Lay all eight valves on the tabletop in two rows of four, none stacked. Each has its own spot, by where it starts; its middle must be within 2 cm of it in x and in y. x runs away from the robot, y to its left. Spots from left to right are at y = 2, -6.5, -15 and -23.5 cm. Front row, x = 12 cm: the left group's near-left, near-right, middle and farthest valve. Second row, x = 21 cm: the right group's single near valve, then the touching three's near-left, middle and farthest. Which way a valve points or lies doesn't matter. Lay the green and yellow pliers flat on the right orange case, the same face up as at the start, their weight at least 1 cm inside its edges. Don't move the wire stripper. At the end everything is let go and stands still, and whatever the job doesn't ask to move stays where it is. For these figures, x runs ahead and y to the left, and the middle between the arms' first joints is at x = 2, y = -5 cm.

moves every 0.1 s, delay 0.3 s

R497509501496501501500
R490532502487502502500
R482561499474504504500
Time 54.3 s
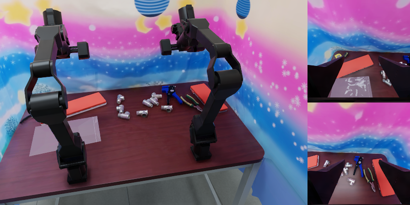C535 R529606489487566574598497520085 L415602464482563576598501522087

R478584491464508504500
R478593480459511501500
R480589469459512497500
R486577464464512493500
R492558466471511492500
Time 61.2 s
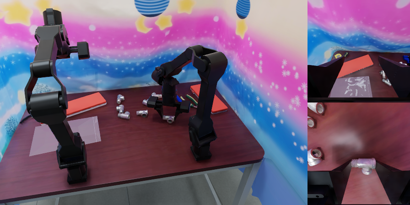C535 R518670450502600498597498474050 L415602464482563576598501522086

R500492501
R499498500
R500500500
hold
hold
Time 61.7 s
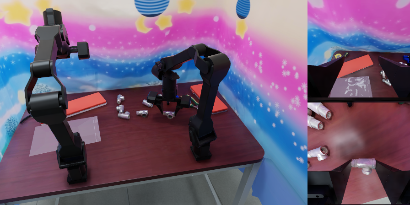C535 R518664450502600498597498474050 L415602464482563576598501522086

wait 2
R496499501
R484498502500497500490
R468497502500494500490
R452496500500492500490
R441496496500492500490
R432498488500491500490
R429500479500490500490
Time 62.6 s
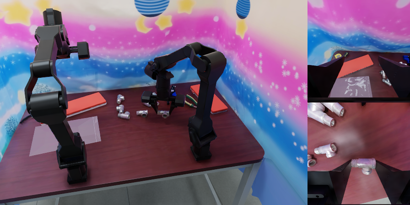C535 R507663451502600498598498482050 L415602464482563576598501522086

R430502470500489500490
R437504465500490500490
R446505464500492500490
R460505468500494500490
R477504480500497500490
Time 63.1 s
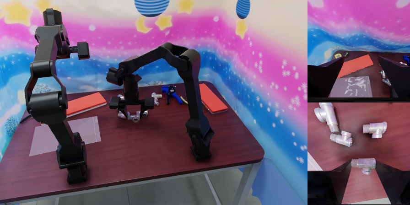C535 R476664441503600499600497498050 L415602464482563576598501522086

R491501492
hold
hold
hold
hold
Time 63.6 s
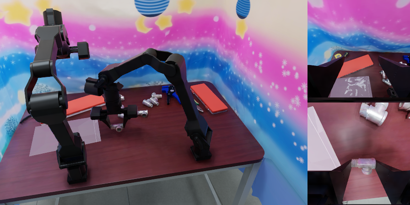C535 R462666430503600499600497505050 L415602464482563576598501522086

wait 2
R500503500
R500506500
R500507500
R500506500
R500505500
R501505500
R500505500
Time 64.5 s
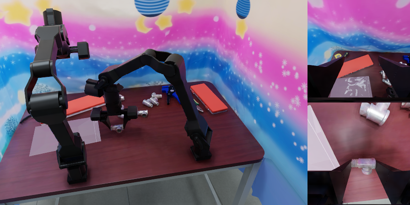C535 R462668430503600499600497505050 L415602464482563576598501522086

R501505500
R500505499
R500505499
R500505500
R500504500
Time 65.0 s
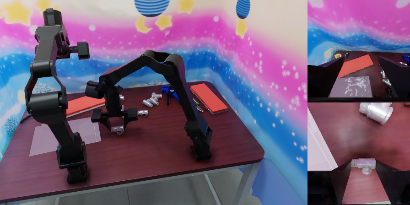C535 R462670430503600499600497504050 L415602464482563576598501522086

R500504500
R500505500
R501504499
R500502499
hold
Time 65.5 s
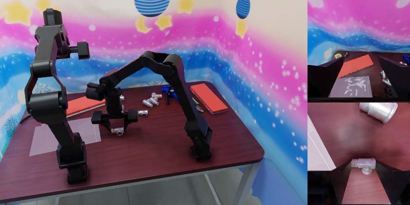C535 R462672430503600499600497505050 L415602464482563576598501522086

hold
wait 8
R501500500500500500521
R500499500500499500521
R501493500500500499520
R500487500
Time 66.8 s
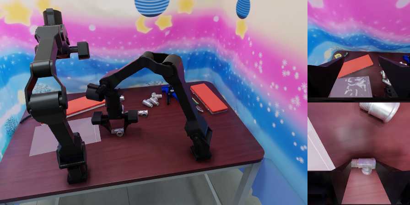C535 R462673430503600499600498505050 L415602464482563576598501522086

R499484500
R500484500
R499485501
R500492501
R500497500
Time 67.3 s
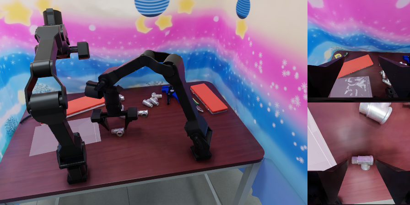C535 R463669430504600499600496505068 L415602464482563576598501522086

hold
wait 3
R501499507500502501500
R506499525500508501500
R515499547500516500500
R524498565500522500500
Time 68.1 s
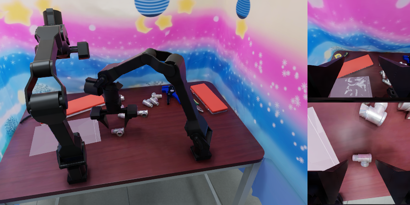C535 R462666430503600499600497504068 L415602464482563576598501522086

R535498574500526500500
R545498576500528500500
R552499572500527500500
R552498561500525500500
R545499545500520500500
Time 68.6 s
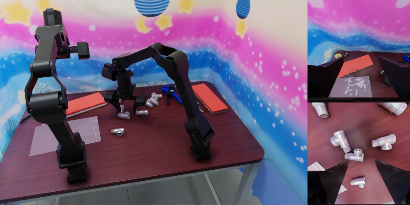C535 R474665458502600498596497471068 L415602464482563576598501522086

R529499526500512500500
R512501509500504500500
hold
hold
hold
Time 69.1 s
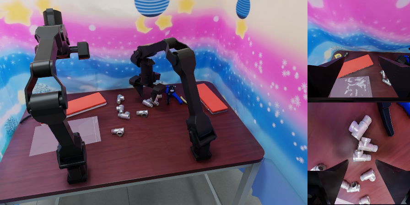C535 R494664482502600498581497441068 L415602464482563576598501522086

hold
R500503500
R500506500
R500507500
R500507500
R500506500
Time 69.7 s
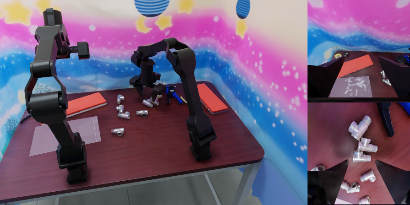C535 R494665482502600498581497441068 L415602464482563576598501522086

R500506499
R500506499
R500505500
R500505500
R500505499
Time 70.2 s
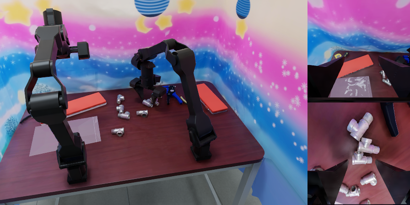C535 R494668482501600498581497441068 L415602464482563576598501522086

R500505499
R500505499499501500500
R501506500
R500505500
R500505500
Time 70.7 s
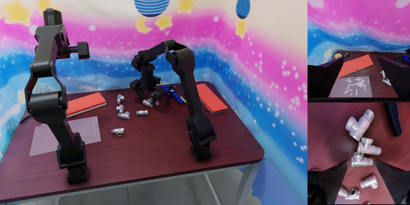C535 R494670481502600498581497441068 L415602464482563576598501522086

R500505499
R500503499
hold
hold
hold
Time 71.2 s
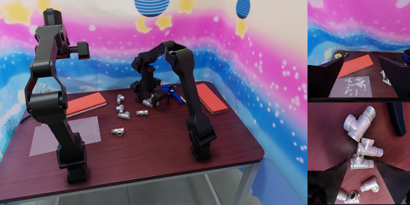C535 R495673481502600497580497441068 L415602464482563576598501522086

R500501499500500500460
R500500500500500500460
R501501500500500500460
R500500500500500500460
R500500500500500500460
R500500500500500500460
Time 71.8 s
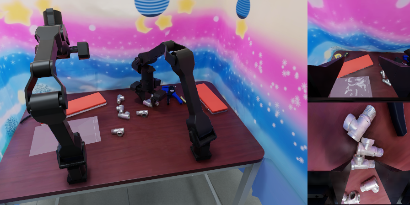C535 R495673481502600497580497441050 L415602464482563576598501522086

R500495501
R500488500
R500484500
R499484500
R500484500
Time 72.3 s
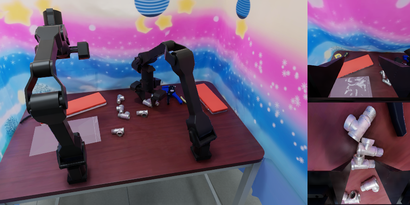C535 R495671482502600497580497441050 L415602464482563576598501522086

R499486500
R500492500
R500497500
hold
hold
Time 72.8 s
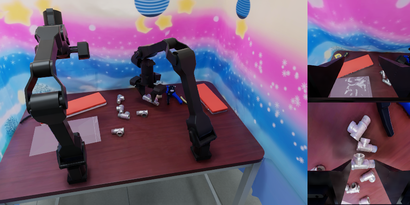C535 R495665481502600497580497441050 L415602464482563576598501522086

R495499494500498500490
R486499476500494500490
R475498453500488500490
R471499434500483500490
R475501425500481500490
R484503423500481500490
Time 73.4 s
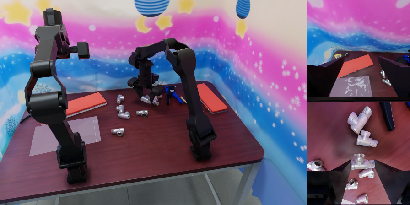C535 R491664475502600497584497445050 L415602464482563576598501522086

R492504428500482500490
R499504443500486500490
R502503465500491500490
R501501486500497500490
R500499498
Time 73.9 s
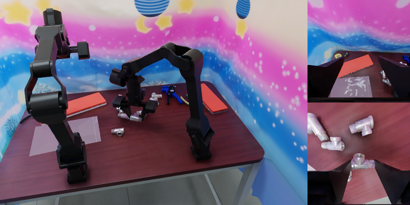C535 R482665440503600498597497474050 L415602464482563576598501522086

hold
hold
hold
R500503500
R499505500
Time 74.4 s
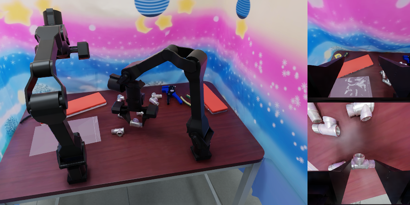C535 R483665434503600498598497479050 L415602464482563576598501522086

R500506500
R501507500
R501506500
R501506500
R501505500
R501505500
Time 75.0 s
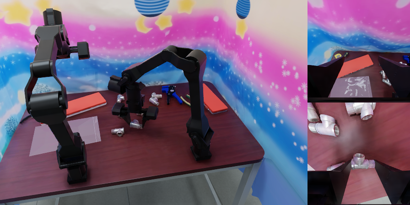C535 R483668434503600499598497479050 L415602464482563576598501522086

R500505500
R500505499
R501505499
R501505500
R501505500
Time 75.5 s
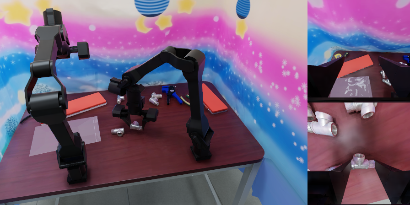C535 R483670434503600499598497479050 L415602464482563576598501522086

R501505500
R501505500
R501504499
hold
hold
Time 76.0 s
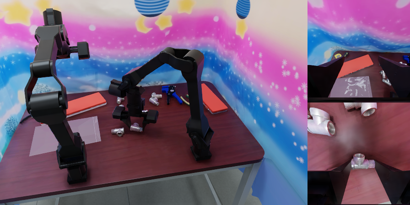C535 R483672434503600499598497479050 L415602464482563576598501522086

hold
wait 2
R500499501500500500521
R500499500500500500521
R500493501500500500520
R500488500
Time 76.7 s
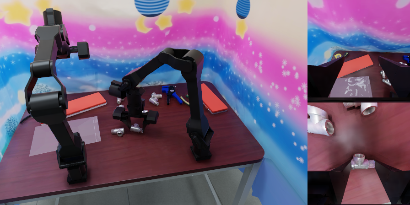C535 R483673433503600498598497479050 L415602464482563576598501522086

R499484501
R499484500
R499486500
R499492500
R500498500
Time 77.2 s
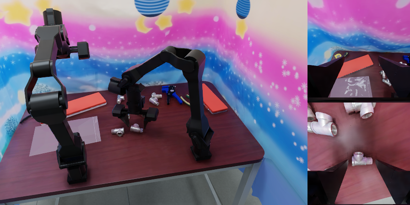C535 R483668434503600498598497479069 L415602464482563576598501522086

hold
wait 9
R500499506500502500500
R500498521500507500500
R501496543501514501500
R507495562501521500500
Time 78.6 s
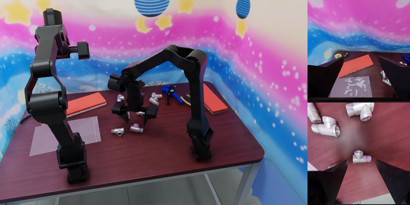C535 R483665434503600498598497478069 L415602464482563576598501522086

R515496573500524500500
R525497578500526500500
R534499575500525500500
R538501566500523500500
R535501550500519500500
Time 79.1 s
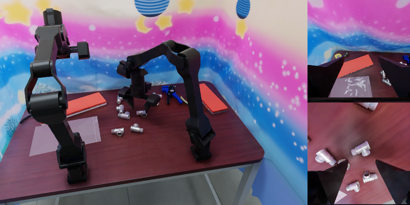C535 R487664460502600498587497450069 L415602464482563576598501522086

R523501531500511500500
R510500513500504500500
R501500503
hold
hold
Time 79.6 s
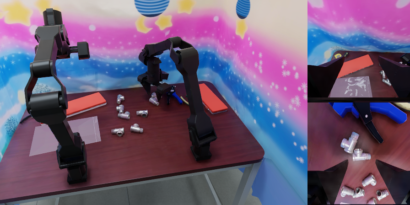C535 R502665486502600497567497426069 L415602464482563576598501522086

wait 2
R501503500
R500506499
R500508499500499500500
R500507500
R500506500
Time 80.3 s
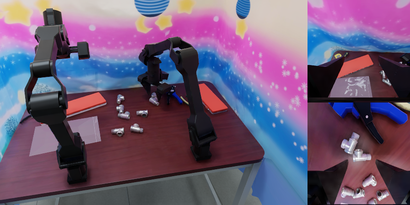C535 R502665486502600497567496426069 L415602464482563576598501522086

R500506500501499500500
R500505500
R500505499
R500504500500499500500
R500504500
